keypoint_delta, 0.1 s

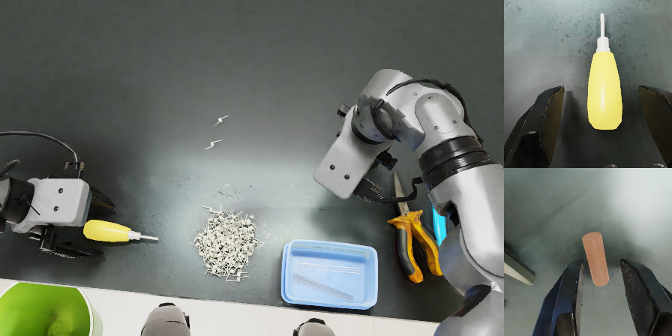R 141 617 246, 0 100 0, -81 0 58, 28. L -194 610 147, 64 76 -9, -13 0 -99, 57. Camera 633, 0 94 35, 100 0 0

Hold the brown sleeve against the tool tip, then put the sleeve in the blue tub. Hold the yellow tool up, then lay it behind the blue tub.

R502505499494501500502500496 L500507499498500503497501494
